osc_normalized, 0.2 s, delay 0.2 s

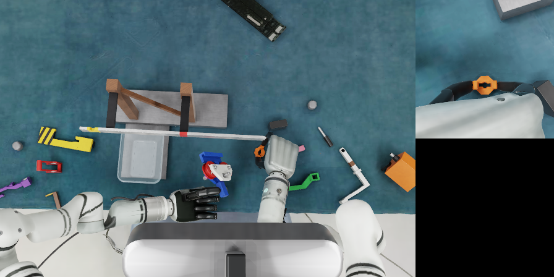R 394 -133 21, 19 46 -87, 93 -38 0, 33, tips 1 102 113, -9 128 138, -14 82 80, -29 82 69, -48 84 66. L 280 -20 164, 37 -73 57, 7 -60 -80, 17, tips -5 99 107, 14 114 135, 14 82 75, 29 81 63, 47 85 58. Camera 218 13 1135, 19 0 -98, 0 -100 0

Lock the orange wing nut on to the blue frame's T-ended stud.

[0.004, -0.001, 0.059, 0.001, -0.004, -0.002, 0.64, 0.000, 0.000, 0.000, 0.000, 0.000, 0.000, 0.000, 0.000, 0.000, 0.000, 0.000, 0.000, 0.000, 0.000, 0.000, 0.000, 0.000, 0.000, 0.000, 0.000, 0.000, 1.00, 0.000, 0.000, 0.000, 0.000, 0.000, 0.000, 0.000, 0.000, 0.000, 0.000, 0.000, 0.000, 0.000, 0.000, 0.000]
